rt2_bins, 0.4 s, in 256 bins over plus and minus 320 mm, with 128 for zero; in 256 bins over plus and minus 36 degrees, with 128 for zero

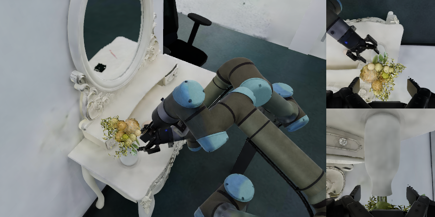R 483 321 162, 76 62 -17, -63 77 0, 85. L 370 369 407, 47 0 -88, -2 100 -1, 87. Camera 60 790 1158, 33 -55 -77, -85 -52 1

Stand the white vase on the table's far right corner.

0 128 128 127 129 127 129 9 128 128 128 128 128 128 1
